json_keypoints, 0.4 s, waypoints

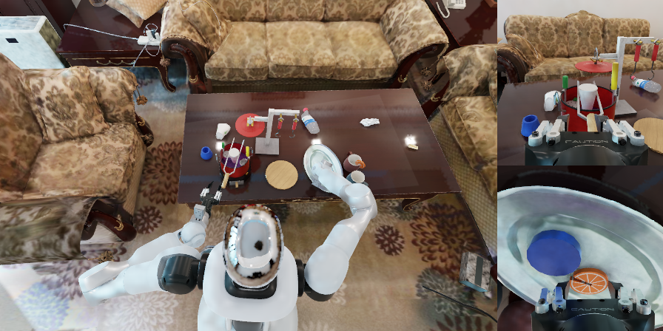R 684 -425 16, 52 -30 -80, 51 86 0, 57. L 432 186 259, 94 -17 -31, -18 -98 0, 39. Camera -91 8 1405, 48 2 -87, 6 -100 1
{"right": {"points": [621.6, -389.1, 111.5, 664.5, -458.5, 15.5, 703.7, -392.1, 15.9]}, "left": {"points": [320.1, 207.0, 295.6, 427.1, 157.2, 258.9, 437.8, 215.2, 258.8]}}

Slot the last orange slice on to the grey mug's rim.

{"right": {"points": [610.5, -431.1, 114.5, 682.2, -450.2, 18.4, 682.9, -414.0, 18.6]}, "left": {"points": [319.9, 206.7, 295.3, 427.0, 156.9, 258.7, 437.7, 215.4, 258.6]}}
